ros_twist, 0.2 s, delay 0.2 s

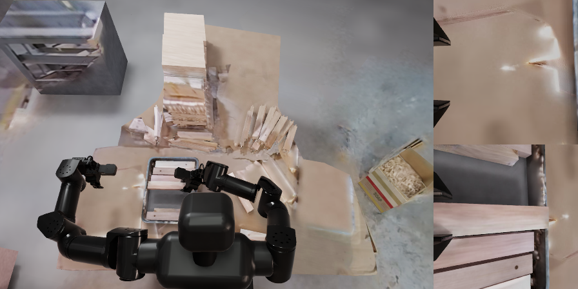R 400 150 70, 2 58 -81, 100 -2 0, 41. L 393 560 132, -1 -5 -100, -100 1 1, 64. Camera -89 -27 1428, 48 0 -88, 2 -100 1

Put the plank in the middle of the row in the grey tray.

right_twist: {linear: {x: 0.014, y: -0.002, z: -0.014}, angular: {x: 0.00, y: 0.00, z: 0.00}}
right_gripper: {position: 0.027}
left_twist: {linear: {x: 0.000, y: 0.000, z: 0.000}, angular: {x: 0.00, y: 0.00, z: 0.00}}
left_gripper: {position: 0.065}
